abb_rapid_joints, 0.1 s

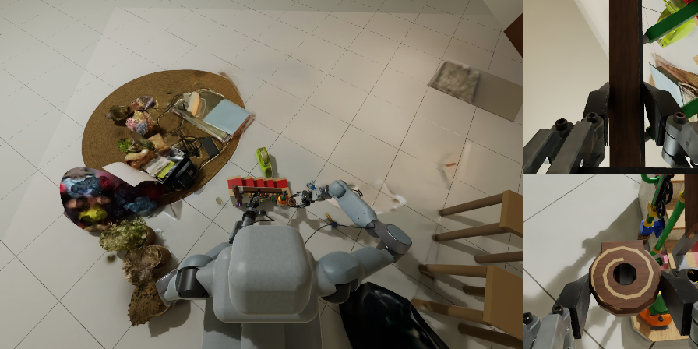R joints -26 32 -35 81 23 15 -59, 392 -173 225, -5 74 -67, 98 15 10, 54. L joints 73 -58 18 -115 106 31 26, 429 29 319, 93 -25 -26, -10 50 -86, 27. Camera 27 25 1453, 41 -1 -91, 0 -100 2
T_ROB_R: MoveAbsJ [-26.0,31.9,-34.9,80.6,23.4,15.0,-59.4], vmax, fine, tool0;
T_ROB_R: g_MoveTo 53.9;
T_ROB_L: MoveAbsJ [72.9,-58.4,18.2,-115.0,106.3,30.5,25.8], vmax, fine, tool0;
T_ROB_L: g_MoveTo 26.7;

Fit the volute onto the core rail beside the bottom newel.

T_ROB_R: MoveAbsJ [-14.3,38.3,-34.4,74.5,21.9,6.1,-72.6], vmax, fine, tool0;
T_ROB_R: g_MoveTo 13.2;
T_ROB_L: g_MoveTo 0.0;
